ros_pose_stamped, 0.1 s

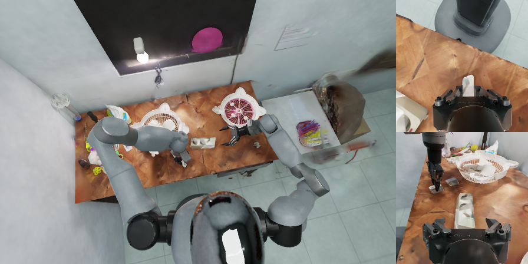R 449 -90 105, -1 81 -58, 100 0 -1, 90. L 320 141 21, -15 -3 -99, -53 85 6, 24. Camera 48 44 1239, 36 0 -93, -4 -100 -2
right_pose: {position: {x: 0.4485, y: -0.0898, z: 0.1054}, orientation: {x: -0.631, y: -0.628, z: -0.318, w: 0.327}}
right_gripper: {position: 0.0899}
left_pose: {position: {x: 0.3204, y: 0.1406, z: 0.0214}, orientation: {x: 0.278, y: -0.957, z: -0.008, w: 0.078}}
left_gripper: {position: 0.0235}

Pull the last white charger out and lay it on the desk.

right_pose: {position: {x: 0.4504, y: -0.0876, z: 0.1104}, orientation: {x: -0.627, y: -0.629, z: -0.323, w: 0.326}}
right_gripper: {position: 0.0903}
left_pose: {position: {x: 0.3210, y: 0.1412, z: 0.0177}, orientation: {x: 0.276, y: -0.958, z: -0.008, w: 0.076}}
left_gripper: {position: 0.0000}
